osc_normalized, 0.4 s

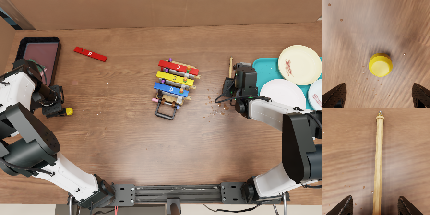R 423 -244 48, 68 -10 -72, -14 -99 0, 45. L 324 442 67, -1 0 -100, 96 27 -1, 65. Camera 63 38 795, 33 2 -95, -2 -100 -3

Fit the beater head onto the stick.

[0.007, 0.003, -0.003, 0.001, 0.001, -0.004, 0.06, 0.003, -0.002, -0.001, 0.002, -0.003, 0.001, -0.40]
